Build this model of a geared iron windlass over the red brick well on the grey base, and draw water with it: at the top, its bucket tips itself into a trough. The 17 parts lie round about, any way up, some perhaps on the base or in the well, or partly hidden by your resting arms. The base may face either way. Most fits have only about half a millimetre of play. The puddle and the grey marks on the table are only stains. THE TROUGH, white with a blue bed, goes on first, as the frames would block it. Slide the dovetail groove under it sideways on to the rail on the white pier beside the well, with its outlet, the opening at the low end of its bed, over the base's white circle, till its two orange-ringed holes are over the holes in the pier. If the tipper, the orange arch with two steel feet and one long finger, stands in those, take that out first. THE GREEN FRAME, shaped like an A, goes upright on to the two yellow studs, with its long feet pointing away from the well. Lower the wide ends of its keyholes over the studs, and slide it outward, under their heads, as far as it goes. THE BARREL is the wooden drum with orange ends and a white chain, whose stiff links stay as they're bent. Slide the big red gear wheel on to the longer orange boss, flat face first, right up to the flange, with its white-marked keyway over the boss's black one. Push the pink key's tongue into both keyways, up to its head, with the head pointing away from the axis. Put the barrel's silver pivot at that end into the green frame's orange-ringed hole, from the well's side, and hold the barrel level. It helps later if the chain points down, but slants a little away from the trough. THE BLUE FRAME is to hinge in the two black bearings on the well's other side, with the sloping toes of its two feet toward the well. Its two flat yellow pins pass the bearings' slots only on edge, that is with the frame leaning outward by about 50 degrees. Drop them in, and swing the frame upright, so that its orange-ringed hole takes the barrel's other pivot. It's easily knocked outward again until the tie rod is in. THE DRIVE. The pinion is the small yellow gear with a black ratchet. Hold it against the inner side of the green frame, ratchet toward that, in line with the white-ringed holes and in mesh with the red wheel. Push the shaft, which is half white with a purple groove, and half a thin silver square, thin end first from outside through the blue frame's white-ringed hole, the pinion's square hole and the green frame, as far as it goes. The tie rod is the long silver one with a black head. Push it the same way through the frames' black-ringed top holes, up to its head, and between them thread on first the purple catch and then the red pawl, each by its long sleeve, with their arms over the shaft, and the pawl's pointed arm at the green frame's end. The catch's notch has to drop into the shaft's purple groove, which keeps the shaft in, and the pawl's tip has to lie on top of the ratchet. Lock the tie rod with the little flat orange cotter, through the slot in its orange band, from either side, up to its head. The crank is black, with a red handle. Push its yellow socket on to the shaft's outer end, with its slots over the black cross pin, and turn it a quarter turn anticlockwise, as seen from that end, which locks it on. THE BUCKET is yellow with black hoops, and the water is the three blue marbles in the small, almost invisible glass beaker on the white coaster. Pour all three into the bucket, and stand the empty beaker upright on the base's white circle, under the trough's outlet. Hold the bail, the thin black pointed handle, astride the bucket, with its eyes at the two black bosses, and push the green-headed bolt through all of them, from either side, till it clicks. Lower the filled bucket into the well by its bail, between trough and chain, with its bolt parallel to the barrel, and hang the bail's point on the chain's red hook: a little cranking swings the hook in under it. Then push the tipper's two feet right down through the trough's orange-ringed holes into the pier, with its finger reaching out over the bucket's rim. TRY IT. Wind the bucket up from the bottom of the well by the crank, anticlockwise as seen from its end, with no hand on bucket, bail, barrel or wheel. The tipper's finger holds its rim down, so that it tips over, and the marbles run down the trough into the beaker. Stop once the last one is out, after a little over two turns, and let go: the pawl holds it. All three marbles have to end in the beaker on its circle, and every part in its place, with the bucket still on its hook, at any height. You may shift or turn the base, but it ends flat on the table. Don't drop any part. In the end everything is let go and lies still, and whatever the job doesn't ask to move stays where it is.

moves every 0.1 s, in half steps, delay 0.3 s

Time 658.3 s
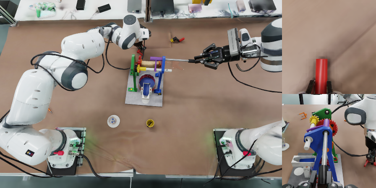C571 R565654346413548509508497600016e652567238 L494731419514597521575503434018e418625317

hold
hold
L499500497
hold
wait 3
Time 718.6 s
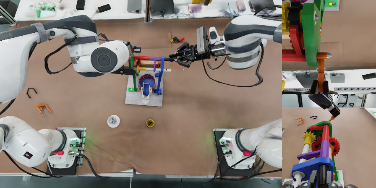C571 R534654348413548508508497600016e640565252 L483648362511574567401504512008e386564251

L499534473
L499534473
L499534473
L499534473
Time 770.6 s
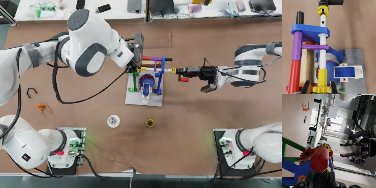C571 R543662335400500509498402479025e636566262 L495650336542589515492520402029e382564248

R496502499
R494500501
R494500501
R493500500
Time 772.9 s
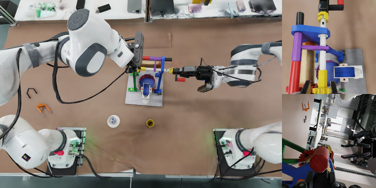C571 R539662336400500510498402480025e635566264 L495650336542589515492520402029e382564248

R491498499
R490498501
R490498501
R490498501
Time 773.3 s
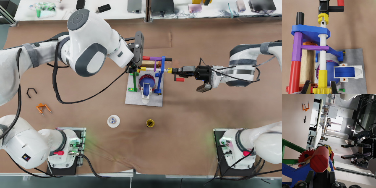C571 R537663336400500510498402480025e634566264 L495650336542589515492520402029e382564248

R490498501
R493498500
R496498499
hold
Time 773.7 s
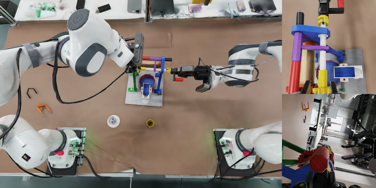C571 R536662336400500510498402480025e634566264 L495650336542589515492520402029e382564248

hold
hold
R498500499
R496500499
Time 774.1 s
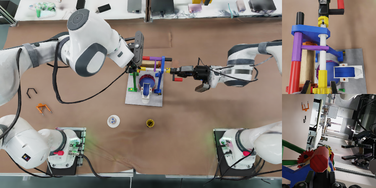C571 R535662336400500509498402480025e633566265 L495650336542589515492520402029e382564248

R496500499
R493498500
R493498500
R493498500
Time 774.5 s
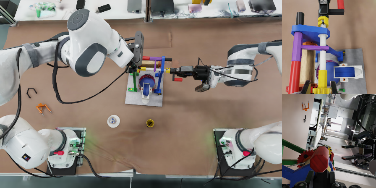C571 R535663336400500510498402479025e633566265 L495650336542589515492520402029e382564248

R493500500
R493500500
R493500500
R493498500
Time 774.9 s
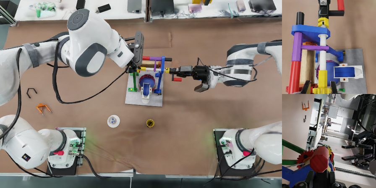C571 R534662336400500510498402479025e633566265 L495650336542589515492520402029e382564248

R493498500
R494498498
R494498498
R493500500
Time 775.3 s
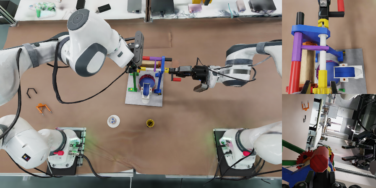C571 R533663336400500510498402479025e633566265 L495650336542589515492520402029e382564248

R496500499
R496500499
hold
hold
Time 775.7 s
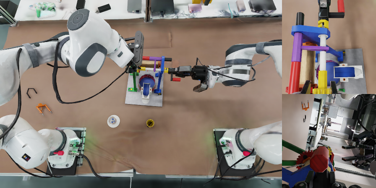C571 R533662336400500510498402479025e633566265 L495650336542589515492520402029e382564248

hold
L505512503
L509524504
L514536507
L519544508
L525548509
L529550510
L528540509
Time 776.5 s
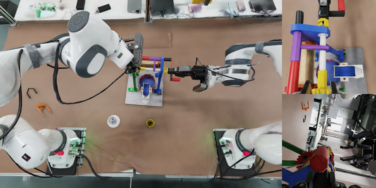C571 R532662336400500510498402479025e632566266 L494652337542589516492521402029e383564248

L529534507
L527528506
L528526504
L528526504
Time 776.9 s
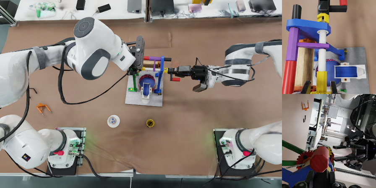C571 R532662336400500510498402479025e632566266 L495657338542590516493521402029e385564251

L527522503
L526522505
L526522505
L527522506
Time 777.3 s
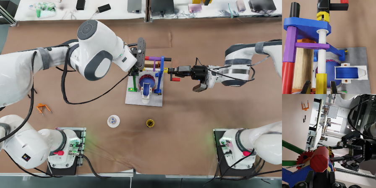C571 R532663336400500509498402479025e632566266 L496660338542590516493521402029e386564252

L528522504
L527518503
L524514504
L522510503
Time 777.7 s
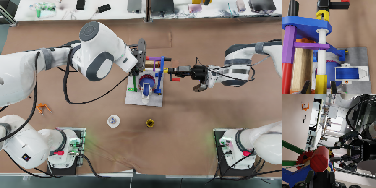C571 R532663336400500509498402479025e632566266 L497662338542590516493521402029e387564254

L521508504
L521508504
L522508503
L521508504
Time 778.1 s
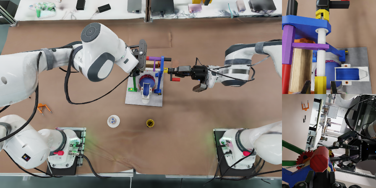C571 R532663336400500509498402479025e632566266 L498663338542590516493521402029e388564254

L521508504
L521508504
L521508504
L521508504
L521508504
L517506504
L512502503
L506500502
L504498501
hold
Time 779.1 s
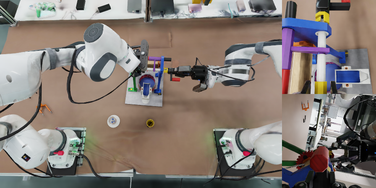C571 R532663336400500509498402479025e632566266 L500664339542590515492520402029e389565256

hold
L501498498501500498471
L501498498501500498471
L501498498501500498472
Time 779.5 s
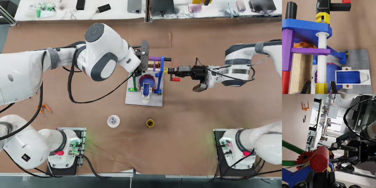C571 R532663336400500509498402479025e632566266 L500664339542589515492520402029e390565256

L500498500500500500483
L500498500500500500483
L500498500500500500483
hold
